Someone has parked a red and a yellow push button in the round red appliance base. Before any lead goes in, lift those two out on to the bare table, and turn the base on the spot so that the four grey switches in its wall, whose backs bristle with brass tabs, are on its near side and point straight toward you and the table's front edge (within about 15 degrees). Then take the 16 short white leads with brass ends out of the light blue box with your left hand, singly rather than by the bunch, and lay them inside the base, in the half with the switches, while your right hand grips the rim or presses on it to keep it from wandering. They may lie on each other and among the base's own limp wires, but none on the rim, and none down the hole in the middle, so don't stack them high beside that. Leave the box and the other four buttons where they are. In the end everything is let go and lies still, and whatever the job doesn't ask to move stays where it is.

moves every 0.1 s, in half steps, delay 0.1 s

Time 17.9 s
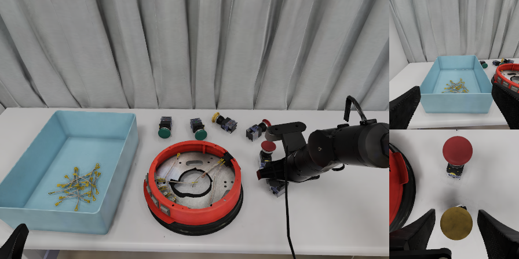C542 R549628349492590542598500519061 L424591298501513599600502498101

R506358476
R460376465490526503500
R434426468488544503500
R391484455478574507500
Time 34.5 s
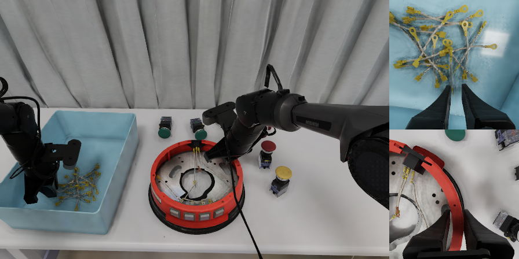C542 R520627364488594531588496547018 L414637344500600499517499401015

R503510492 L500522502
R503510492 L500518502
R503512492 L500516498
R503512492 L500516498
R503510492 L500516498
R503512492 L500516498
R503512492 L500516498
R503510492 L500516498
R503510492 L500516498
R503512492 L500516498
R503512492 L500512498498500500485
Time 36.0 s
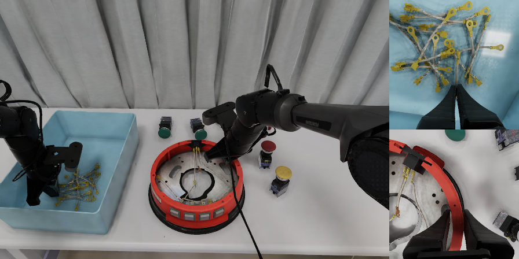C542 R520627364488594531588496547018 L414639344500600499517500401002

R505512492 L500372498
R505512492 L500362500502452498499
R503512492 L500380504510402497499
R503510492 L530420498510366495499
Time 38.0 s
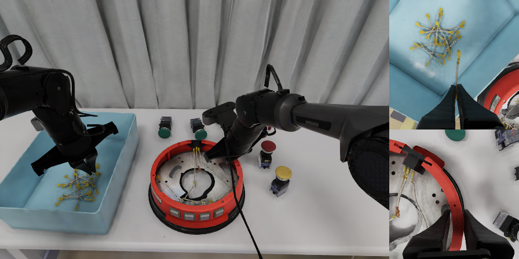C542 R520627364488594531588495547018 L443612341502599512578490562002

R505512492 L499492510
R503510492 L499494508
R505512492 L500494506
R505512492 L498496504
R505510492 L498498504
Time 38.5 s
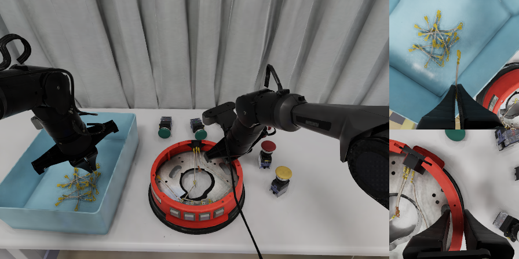C542 R520627364488594531588495547018 L444611342503599514579489561002

R505512492
R503512492
R505512492 L564490500502496498499
R505510492 L628480498502492496499
R503510492 L673488495503488492499
R503512492 L683504490499486492499
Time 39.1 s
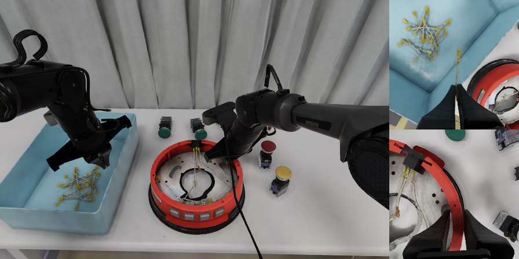C542 R520627364488594531588495547018 L455608343504598518577486562002

R505512492 L665518489498484494499
R505510492 L651524490498484496499
R503510492 L613522491500488496499
R505512492 L581520493500490498499
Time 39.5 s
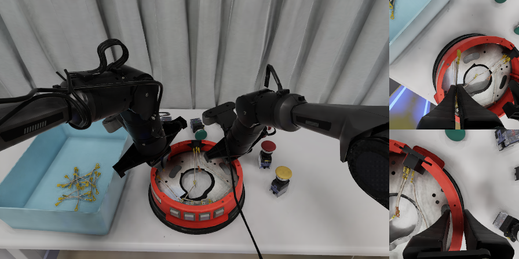C542 R520627364488594531588495547018 L483610341507598519572482567002

R505512492 L534514496
R505510492 L502508502500496502499
R503510492 L490502501
R503512492 L492500501
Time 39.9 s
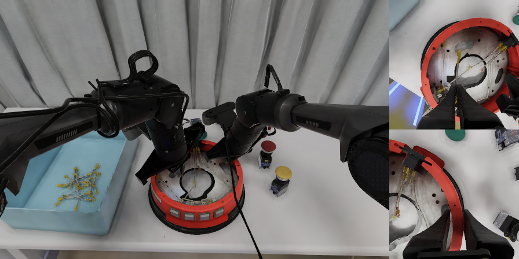C542 R520627364488594531588495547018 L489613341507598518570482569002

R505512492 L494500500
R505510492 L496502500
R505510492 L496502500
R503512492 L496500500
R503512492 L496502500
R505510492
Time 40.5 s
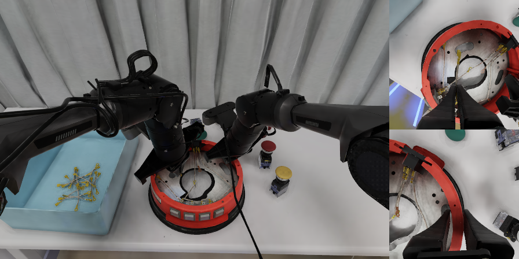C542 R520627364488594531588495547018 L489613341507598519570482569002

R503510492
R505510492
R505512492
R505512492
R503510492 L487524487493522510499
R505512492 L476550472485544521499
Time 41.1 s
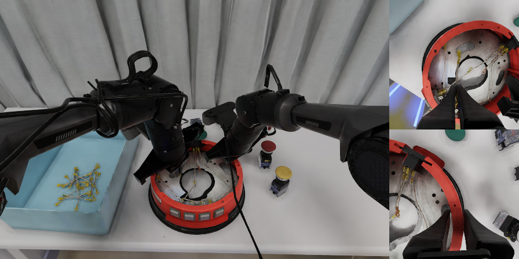C542 R520627364488594531588495547018 L488613341506598518571483568002

R503512492 L472578468476552525499
R503510492 L474594468470546526499
R505512492 L483588479479524517499
R505512492 L493572488490508507499
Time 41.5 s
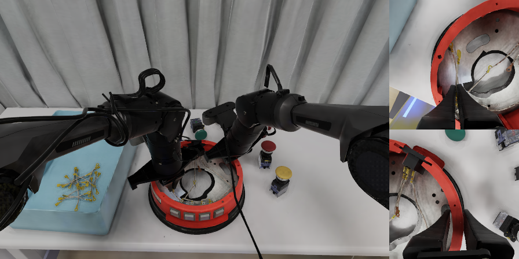C542 R520627364488594531588495547018 L485624338498600508586497550002

R505510492 L500540494
R505512492 L497526490
R505510492 L497510490494498504499
R505510492 L498502494494498504499
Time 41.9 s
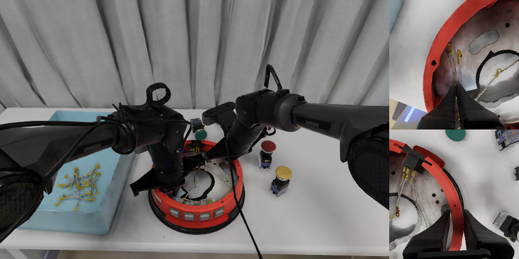C542 R520627363488594531588495547018 L485630338498600508587497548002

R505510492 L498504494492498503499
R505510492 L497504492494500504499
R505510492 L499502492494500502514
R505510492 L496502494496500502508
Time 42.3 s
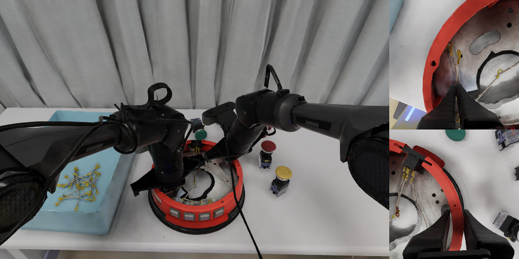C542 R520627363488594531588495547018 L485630338498600508587498549003

R505510492 L497502492
R504510494 L493504488494500504500
R504510494 L495504490494500504500
R504510494 L495504490494500504500
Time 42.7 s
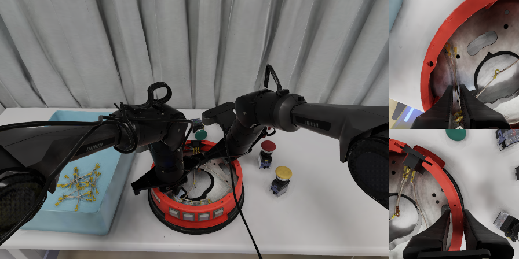C542 R519627363488594531588495547018 L486629339498600508587498549009

R505510492 L495504490494500504500
R502510494 L504438496513500491500
R504510494 L514370503529500478500
R504510494 L446372501521508483500
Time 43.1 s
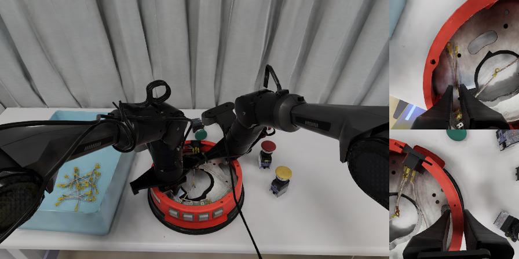C542 R519627363488594531588495548018 L485623337500599510587495549009

R504510494 L379402504509514491500
R504510494 L342444502500520500500
R504510494 L340462502500520502500
R504510494 L354482503498522502500
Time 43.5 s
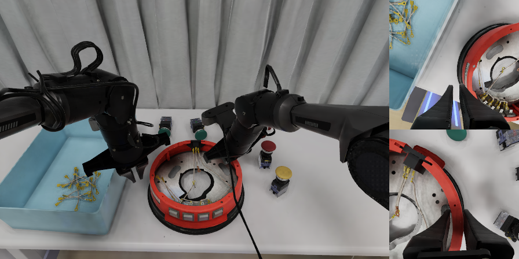C542 R519627363488594531588495548018 L461611336501600509591495542009

R504510494 L359500505496522502500
R504510494 L371528506494522504511
R504510494 L379548506492522505511
R504510494 L403564510490520503506
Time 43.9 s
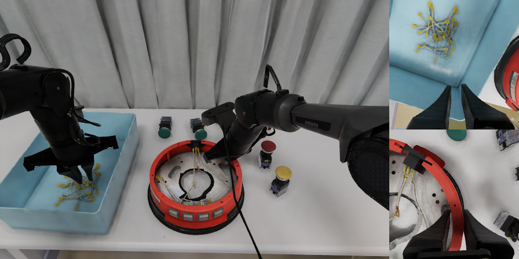C542 R519627363488594531588495548018 L440612335500600503595499532016

R504510494 L419580513486518503500
R504510494 L459594515494508502500
R504510494 L491602515504500500500
R504510494 L509588517510496499500
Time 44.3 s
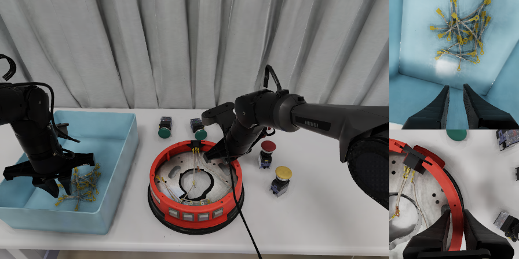C542 R519627363488594531588495548018 L428624333498600494597503525019

R504510494 L515574517510496499500
R504510494 L513544517508498499500
R504510494 L511524517508498499500
R504510494 L507512514506498498500
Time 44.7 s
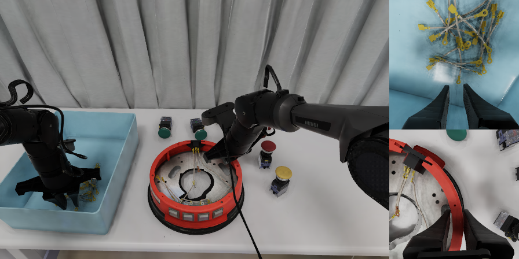C542 R519627363488594531588495548018 L429633334498600496597503526019

R504510494 L507510514506498498500
R504510494 L507510512506498498500
R504510494 L507510512506498498500
R504510494 L507508510
R504510494 L506504506
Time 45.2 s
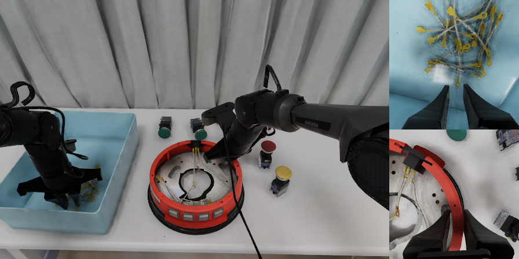C542 R519627363488594531588495548018 L429634335499600497597502526019

R504510494 L504502504
R504510494
R504510494
R504510494
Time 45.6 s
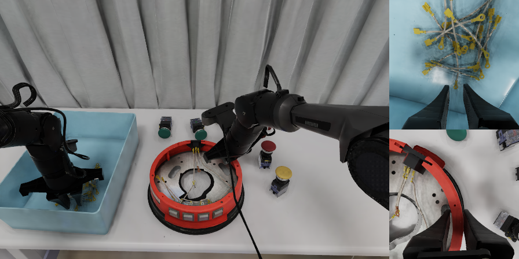C542 R519627363488594531588495548018 L429635335499600498596501527019

R504510494
R504510494 L498510504500502500500
R504510494 L495520508500504500500
R504510494 L498528506
R504510494 L498530504
R504510494 L498522500
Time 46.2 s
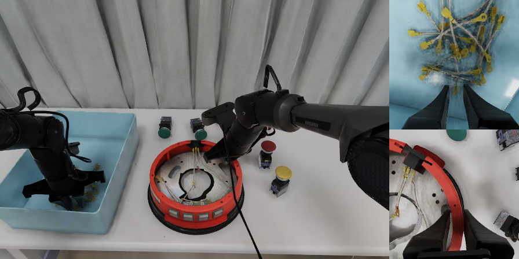C542 R519627363488594531588495548018 L429638336499600498597501526019

R504510494 L498516498
R504510494 L498516498
R504510494 L498514498
R504510494 L498512498
R504510494 L498512498
R504510494 L498512498500502500481
R504510494 L498512498500502500481
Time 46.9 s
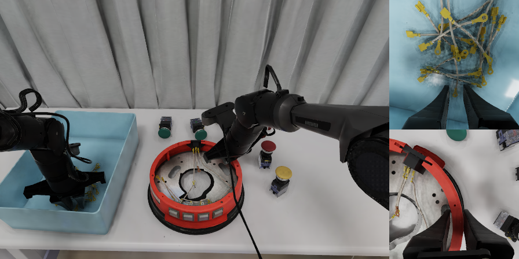C542 R519627363488594531588495548018 L430639336500600499597501525007

R504510494 L494512496498502502493
R504510494 L494512494
R504510494 L494512494
R504510494 L494512494
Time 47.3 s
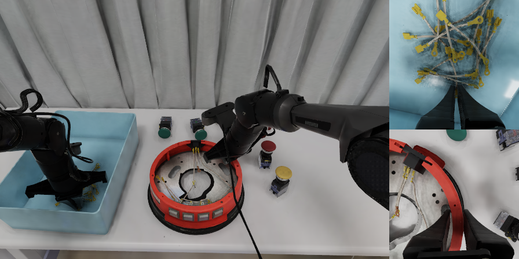C542 R519627363488594531588495548018 L430639337500600499597500525003

R504510494 L494466494
R504510494 L494420496
R504510494 L494388498506484500497
R504510494 L494368506516468499497
R504510494 L533360522524446494497
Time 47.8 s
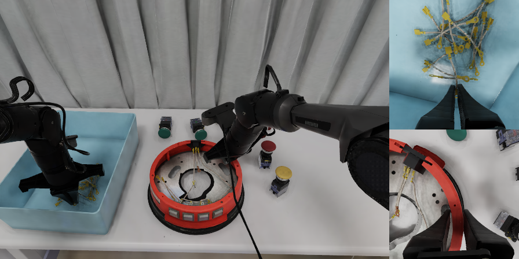C542 R519627363488594531588495548018 L430630336500600499596500529003

R504510494 L570354537529432490497
R504510494 L586394542525440490497
R504510494 L584440537519456489497
R504510494 L541478521510480495497
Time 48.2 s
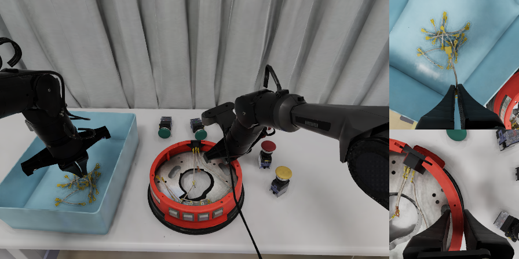C542 R519627363488594531588495548018 L442611341503599512580491560003

R504510494 L505492510504496500497
R504510494 L491492509
R504510494 L489492509
R504510494 L491490509
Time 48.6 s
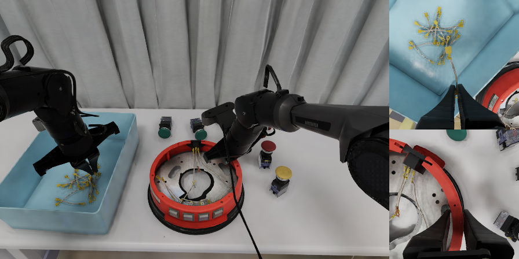C542 R519627363488594531588495548018 L444612341503599513578490562003

R504510494 L494490508
R504510494 L494490508
R504510494 L493490510
R504510494 L494490508
R504510494 L495490508
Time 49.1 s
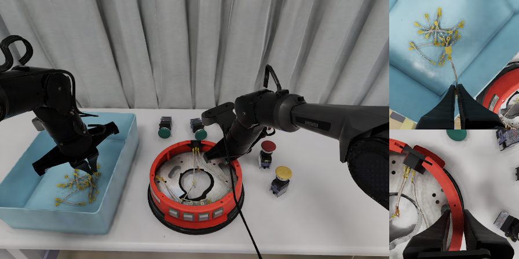C542 R519627363488594531588495548018 L444612341503599513578490561003

R504510494 L498492506
R504510494 L500494504
R504510494 L500498500
R504510494
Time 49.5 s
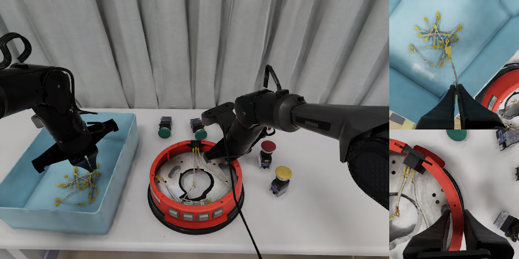C542 R519627363488594531588495548018 L443611342503599514579489561003

R504510494
R504510494 L577490491502504498497
R504510494 L653482484504508496497
R504510494 L700490481506510494497
R504510494 L704506479505508492497
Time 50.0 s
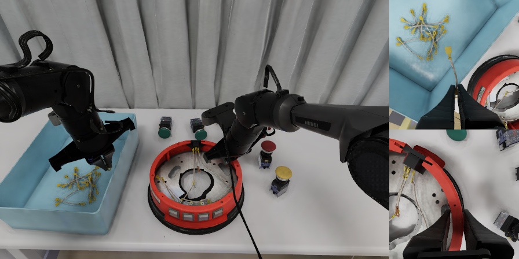C542 R519627363488594531588495548018 L462608341504599517581487557003

R504510494 L684522480502506494497
R504510494 L671526483504504496497
R504510494 L593536482496500504497
R504510494 L519542481487498509497
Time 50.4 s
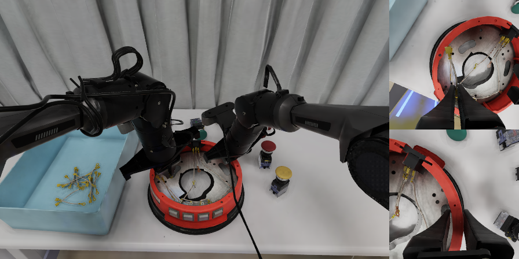C542 R519627363488594531588495548018 L487612338507598517583485553003

R504510494 L469564484479496515497
R504510494 L455584487477496519497
R504510494 L471584490483498513497
R504510494 L485576491489500509497
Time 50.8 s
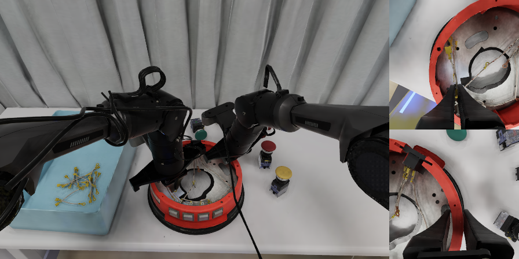C542 R519627363488594531588495548018 L485624336498600507583497555003

R504510494 L495546492494500504497
R504510494 L493540490494500504497
R504510494 L491528487492500505498
R504510494 L494506496494500504498
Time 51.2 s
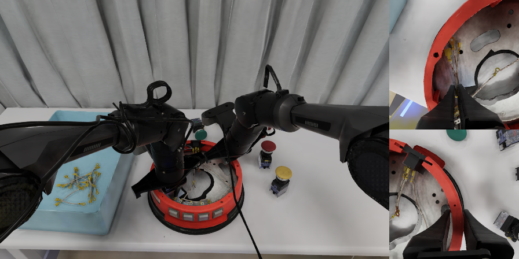C542 R519627363488594531588495548018 L486629337498600507584498555003

R504510494 L496496498
R504510494 L496494496
R504510494 L498494494498498500514
R504510494 L498496494498498500507
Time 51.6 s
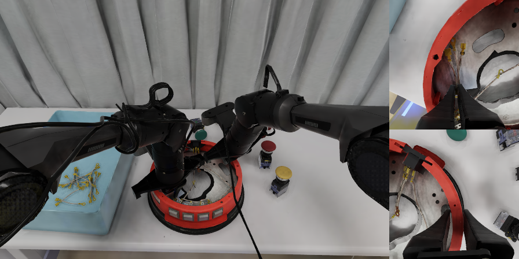C542 R519627363488594531588495548018 L486630337497600506584499554006

R504510494 L498496494
R504510494 L495498490
R504510494 L497498492
R504510494 L496498494
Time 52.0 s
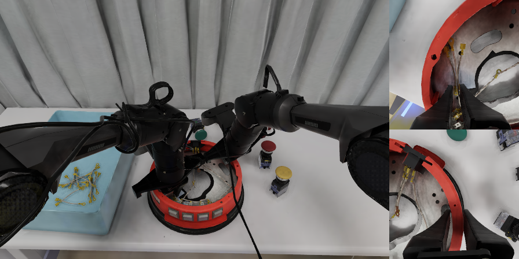C542 R519627363488594531588495548018 L486629338497600506584499555009

R504510494 L496498494
R504510494 L506428498517500487500
R504510494 L516358503536500472500
R504510494 L439372508521486481500
R504510494 L363416515503474492500
R504510494 L321466517492468499500
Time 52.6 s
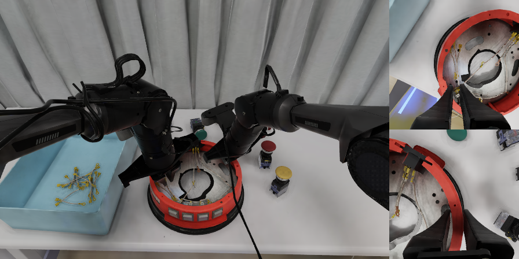C542 R519627363488594531588495548018 L480612337505599515581487558009

R504510494 L321484513496470502500
R504510494 L341496514498472502500
R504510494 L351510518494472506500
R504510494 L360536521489472509521
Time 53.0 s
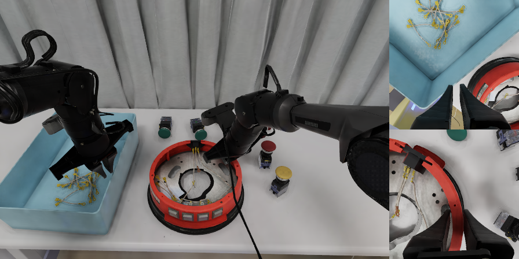C542 R519627363488594531588495548018 L447609338500600509566493575009

R504510494 L364558519487472511521
R504510494 L379578516481476513511
R504510494 L389590513479480513500
R504510494 L437598508475494508500
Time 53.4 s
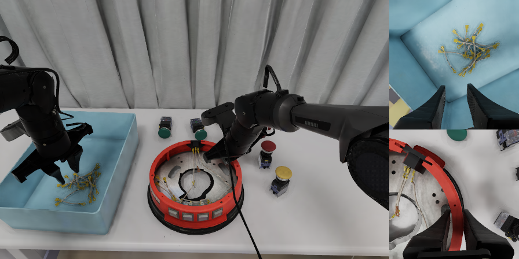C542 R519627363488594531588495548018 L429616339495600500553503584030

R504510494 L478600503474508502500
R504510494 L504588506484512501500
R504510494 L511574509496510500500
R504510494 L511546513502506500500
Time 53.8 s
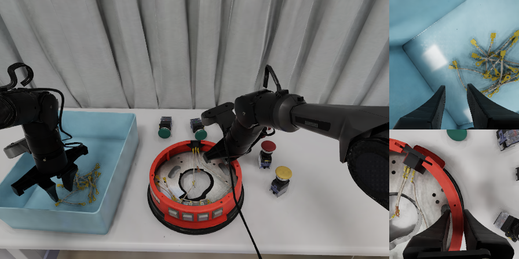C542 R519627363488594531588495548018 L423631338493599487553515583030

R504510494 L508530506
R504510494 L504520504
R504510494 L504516502
R504510494 L504516502
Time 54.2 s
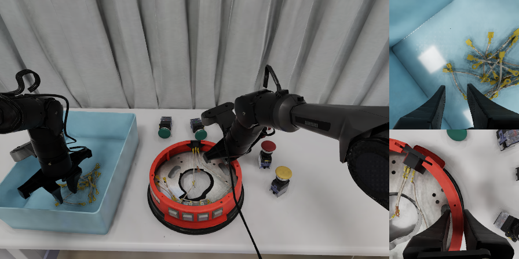C542 R519627363488594531588495548018 L424633339493599488554514583030

R504510494 L504516502
R504510494 L502512502
R504510494 L500508500
R504510494
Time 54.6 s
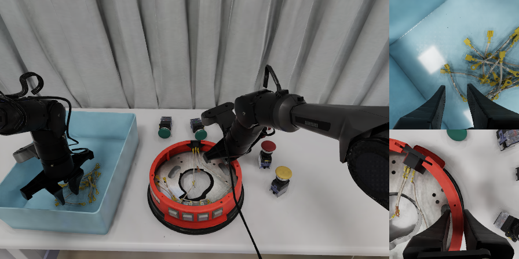C542 R519627363488594531588495548018 L424634339493599488554514583030

R504510494
R504510494
R504510494
R504510494 L496504496506500496500
R504510494 L493510490510500495500
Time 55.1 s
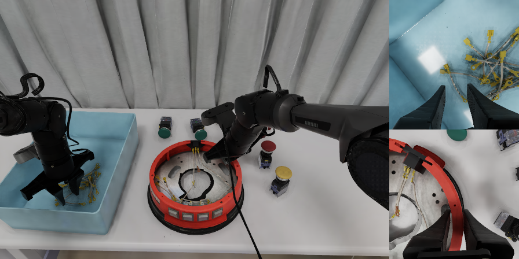C542 R519627363488594531588495548018 L424635339493599488555514582030

R504510494 L492514494510500495500
R504510494 L496512504508498497500
R504510494 L499512510506496496500
R504510494 L501514508504496496500
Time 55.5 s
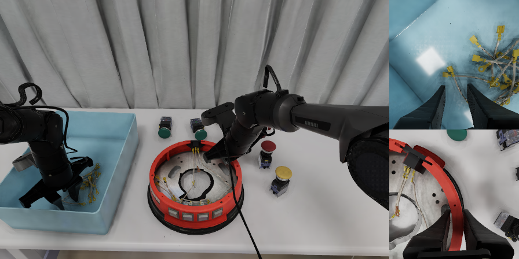C542 R519627363488594531588495548018 L423638337494599491557511582030

R504510494 L502516506
R504510494 L502518502
R504510494 L502518502
R504510494 L502516502
R504510494 L502514502
R504510494 L502514502
R504510494 L502514502502496498470
R504510494 L502514502502496498470
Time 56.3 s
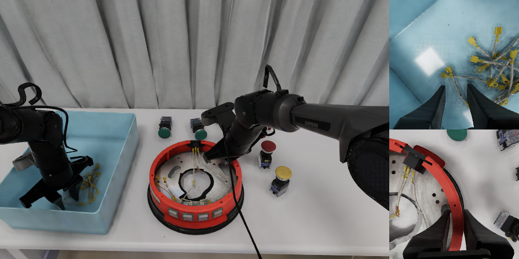C542 R519627363488594531588495548018 L424638339494600493557509582016

R504510494 L500514498498496498485
R504510494 L497512490494496500500
R504510494 L497510490
R504510494 L497510490
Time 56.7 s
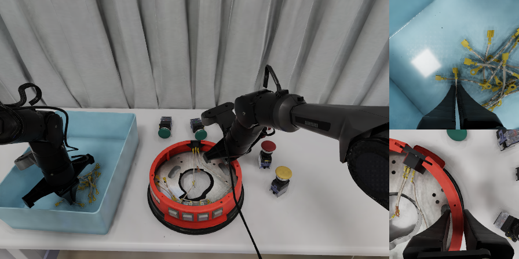C542 R519627363488594531588495548018 L424639340495600495556507582002

R504510494 L500454494
R504510494 L502396500
R504510494 L504346504512518495499
R504510494 L507312512535542486499
R504510494 L569358520541550487499
